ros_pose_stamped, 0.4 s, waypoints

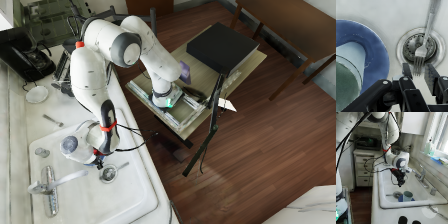R 542 56 -20, -1 -5 -100, 11 99 -5, 24. Camera 408 464 904, -34 -34 -87, -71 71 0
pose: {position: {x: 0.5423, y: 0.0560, z: -0.0200}, orientation: {x: -0.056, y: -0.998, z: 0.024, w: 0.002}}
gripper: {position: 0.0236}

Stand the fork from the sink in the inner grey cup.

pose: {position: {x: 0.5489, y: 0.0879, z: -0.1381}, orientation: {x: -0.150, y: -0.987, z: -0.059, w: -0.008}}
gripper: {position: 0.0235}
